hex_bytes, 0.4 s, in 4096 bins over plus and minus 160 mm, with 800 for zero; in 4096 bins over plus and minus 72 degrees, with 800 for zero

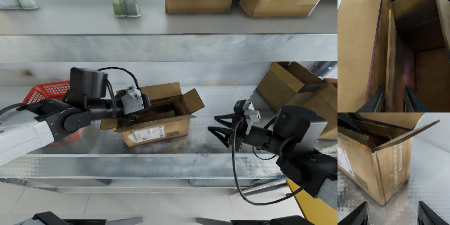R 151 351 229, -79 27 55, 58 2 81, 49. L -91 344 295, 64 56 52, 27 47 -84, 21. Camera 465, -1 78 62, 100 1 0

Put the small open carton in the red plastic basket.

8008008008008008007F27D38338207EA7EF80AC77
